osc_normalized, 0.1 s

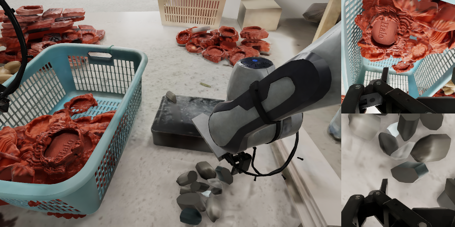R 423 -154 89, 1 2 -100, 94 34 1, 82. L 344 366 390, 47 1 -88, -2 100 0, 88. Camera -4 36 672, 75 -4 -66, -5 -100 0

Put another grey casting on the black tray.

[-0.004, -0.002, -0.001, 0.000, 0.000, 0.000, -0.87, 0.000, 0.000, 0.000, 0.000, 0.000, 0.000, -1.00]
